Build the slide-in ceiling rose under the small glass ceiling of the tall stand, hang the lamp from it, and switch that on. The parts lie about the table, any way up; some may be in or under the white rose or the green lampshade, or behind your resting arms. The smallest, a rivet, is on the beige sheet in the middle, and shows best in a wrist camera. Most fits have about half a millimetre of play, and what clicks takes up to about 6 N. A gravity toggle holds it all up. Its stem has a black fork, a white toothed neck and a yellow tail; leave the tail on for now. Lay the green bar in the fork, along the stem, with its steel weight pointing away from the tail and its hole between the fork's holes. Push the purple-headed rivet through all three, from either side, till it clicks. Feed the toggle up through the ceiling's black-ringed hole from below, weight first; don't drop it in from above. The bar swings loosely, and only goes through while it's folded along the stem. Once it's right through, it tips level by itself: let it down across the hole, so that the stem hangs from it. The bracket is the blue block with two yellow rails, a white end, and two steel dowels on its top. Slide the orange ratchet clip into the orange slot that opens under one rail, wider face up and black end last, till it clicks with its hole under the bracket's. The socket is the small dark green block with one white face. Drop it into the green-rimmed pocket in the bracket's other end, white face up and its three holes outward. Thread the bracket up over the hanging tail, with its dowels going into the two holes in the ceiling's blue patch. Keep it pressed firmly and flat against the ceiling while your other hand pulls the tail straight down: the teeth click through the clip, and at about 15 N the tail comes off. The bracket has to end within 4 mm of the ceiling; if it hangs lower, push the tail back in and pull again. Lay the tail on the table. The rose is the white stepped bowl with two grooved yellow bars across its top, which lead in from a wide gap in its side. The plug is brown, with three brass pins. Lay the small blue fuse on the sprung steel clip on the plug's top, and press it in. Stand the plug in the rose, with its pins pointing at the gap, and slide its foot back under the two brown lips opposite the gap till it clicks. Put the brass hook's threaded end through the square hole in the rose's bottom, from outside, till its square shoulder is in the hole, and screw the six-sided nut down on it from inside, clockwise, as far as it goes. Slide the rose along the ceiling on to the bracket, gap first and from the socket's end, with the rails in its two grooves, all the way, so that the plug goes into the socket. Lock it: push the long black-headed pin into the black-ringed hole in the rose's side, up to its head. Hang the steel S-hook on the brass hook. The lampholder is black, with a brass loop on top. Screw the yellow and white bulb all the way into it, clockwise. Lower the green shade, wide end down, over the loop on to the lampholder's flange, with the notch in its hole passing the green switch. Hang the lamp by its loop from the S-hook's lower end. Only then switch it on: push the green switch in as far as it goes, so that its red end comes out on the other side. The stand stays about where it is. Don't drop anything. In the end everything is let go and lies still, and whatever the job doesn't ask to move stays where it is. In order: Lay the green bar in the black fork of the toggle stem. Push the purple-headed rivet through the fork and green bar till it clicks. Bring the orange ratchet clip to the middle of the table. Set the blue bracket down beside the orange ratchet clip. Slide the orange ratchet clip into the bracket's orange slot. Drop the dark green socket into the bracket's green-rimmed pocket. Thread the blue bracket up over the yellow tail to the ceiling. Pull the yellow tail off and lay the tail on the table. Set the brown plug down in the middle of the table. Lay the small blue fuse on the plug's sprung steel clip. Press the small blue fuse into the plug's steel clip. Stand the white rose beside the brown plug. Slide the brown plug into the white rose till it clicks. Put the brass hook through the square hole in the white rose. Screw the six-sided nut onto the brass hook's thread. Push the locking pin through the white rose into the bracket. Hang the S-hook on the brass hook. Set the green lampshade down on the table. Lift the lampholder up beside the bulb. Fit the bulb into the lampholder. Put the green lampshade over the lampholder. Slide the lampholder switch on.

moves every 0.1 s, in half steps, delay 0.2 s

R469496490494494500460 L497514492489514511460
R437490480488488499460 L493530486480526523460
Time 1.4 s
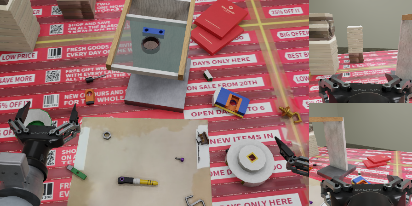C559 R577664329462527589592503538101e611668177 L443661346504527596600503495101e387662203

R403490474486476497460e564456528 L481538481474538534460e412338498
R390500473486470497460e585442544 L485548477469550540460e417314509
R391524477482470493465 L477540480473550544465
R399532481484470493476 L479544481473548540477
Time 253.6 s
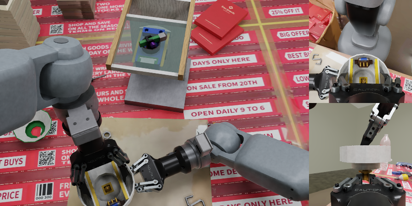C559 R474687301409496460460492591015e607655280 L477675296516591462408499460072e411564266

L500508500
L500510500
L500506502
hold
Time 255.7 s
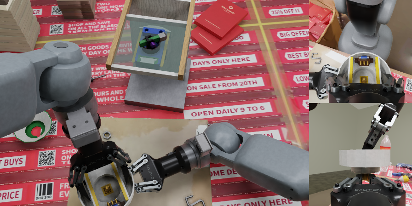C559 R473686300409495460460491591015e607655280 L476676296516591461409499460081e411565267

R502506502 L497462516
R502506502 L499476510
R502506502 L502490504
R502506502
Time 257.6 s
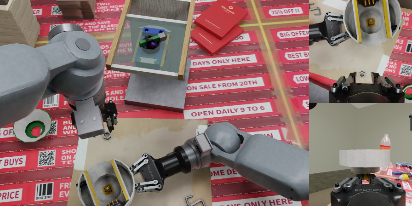C559 R474687300409496460460491591015e607655280 L471682334499599515403503475036e413566269

L492578538514504505500e510546537
L492556530510502505500e504538526
L497526518
L502508506
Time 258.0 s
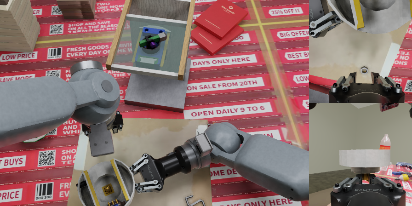C559 R474687300409496460460491591015e607655280 L470698342494597525402500479036e416573276

L500498504
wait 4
L496518504500496500500
L492536507500492498500
L492542505
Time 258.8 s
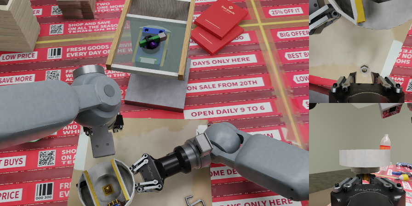C559 R474687300409496460460491591015e607655280 L470700343494596526402500478036e416576278

L494536506
L498524506
L498518502
L498508502
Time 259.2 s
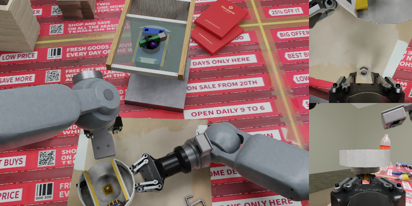C559 R474687300409496460460491591015e607655280 L469707345495596526403501476036e417579280

L500504498
hold
hold
L500504498
L500504498
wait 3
L498502498500500502472
L498502498500500502472
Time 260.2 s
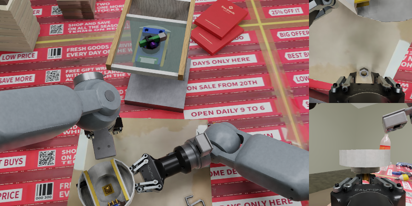C559 R474687300409496460460491591015e607655280 L469708345494596526403501476036e417580281

L500502498500500500480
L500502498500500500488
L500502498500500500488
L500502496500500500488
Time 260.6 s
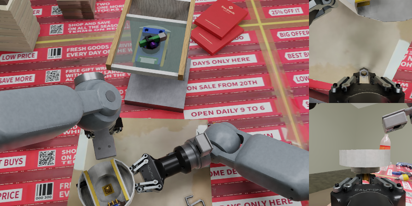C559 R474687300409496460460491591015e607655280 L469708345494596526403500476021e418580281

hold
hold
hold
L500502496
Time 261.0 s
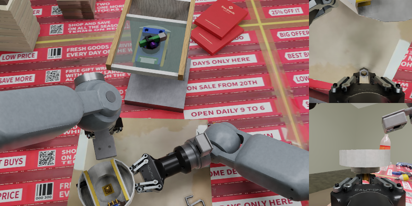C559 R474687300409496460460491591015e607655280 L469708345494596527403500476021e417580280

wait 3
L500482498
L500462498
R524492504 L495460490500524500490
R548482505 L492472475498546500490
R566478508e540496469 L479490457496558500490
R570478507e538500464 L479496455498566500490
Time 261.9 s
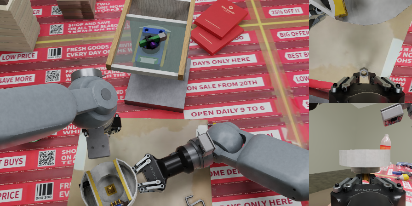C559 R477687301409496460460492591015e609654279 L468703342497597526401500488021e414577277

R568490504 L479500453500564498490
R566498506 L483498455502560498490
R556504506 L484496463502552498490
R552508507 L488496467502546498490
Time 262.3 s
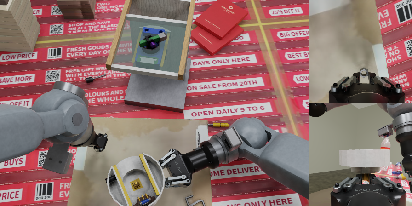C559 R493684302409496459460492591015e617652273 L463703332510597523408500540021e403575267

R536508504 L489496479504532498490e499472480
R526508504 L493498488504522498490e519458491
R512502503 L494496498504512502490
R506500502e498510494 L496498502
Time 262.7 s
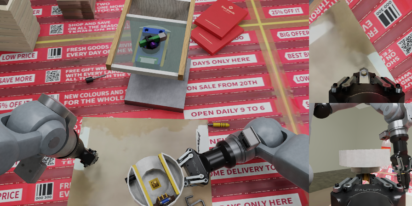C559 R500686303409496459460492591015e620651271 L461702326517596521422501562021e398574262

Re498510494 L501494508
L499494508
L499494508
L500496506
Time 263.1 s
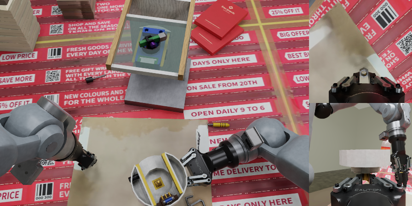C559 R501686303408496460460492591015e620652270 L461703325517596521422500563021e400572262

L500498506
L500498506
L500498504
L500498504
L500498504
L500498504
L500498504
L500498504
L500498504
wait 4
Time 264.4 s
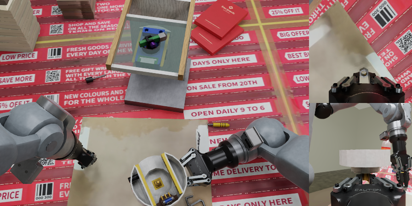C559 R501686303409496460460492591015e620652270 L461702326517596521422500563021e401572262

L500512500498500500490
L502526500
L500528498498500502490e533490524
L498522498e537480522
L496512498
L496512496
